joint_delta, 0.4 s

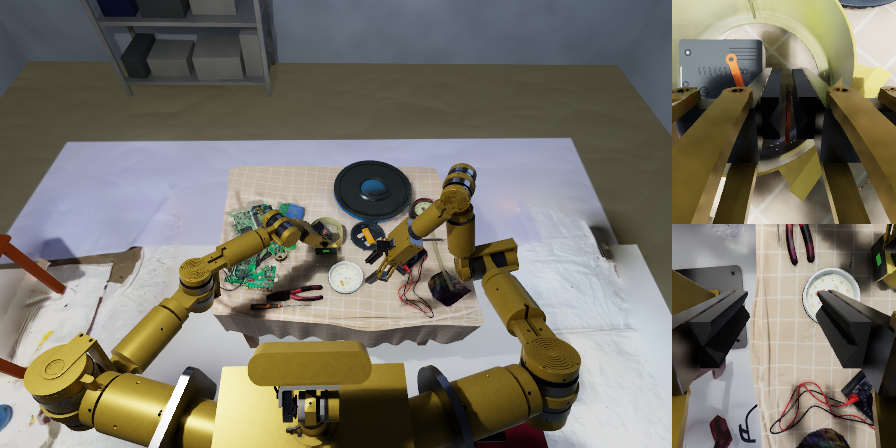R joints -30 76 82 -102 62 138 -22, 375 -149 271, 3 40 -91, 100 -7 0, 50. L joints 13 100 8 -23 -92 44 4, 628 -34 32, 33 -44 -84, -79 -61 1, 8. Camera -143 -17 1248, 57 -3 -82, -2 -100 2

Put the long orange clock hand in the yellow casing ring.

R500500500500500500500501 L500543456631415528678501
